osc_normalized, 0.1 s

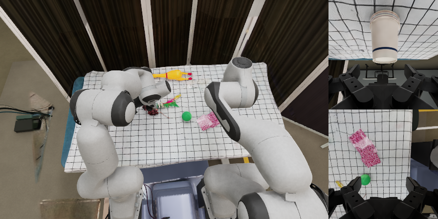R 333 -245 314, -1 1 -100, -100 1 1, 85. L 466 274 123, -6 83 -56, -100 -6 0, 85. Camera -145 27 1184, 49 0 -87, -3 -100 -2

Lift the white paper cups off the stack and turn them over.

[0.000, 0.000, 0.000, 0.000, 0.000, 0.000, -1.00, -0.004, 0.029, -0.026, 0.000, 0.000, 0.000, -1.00]
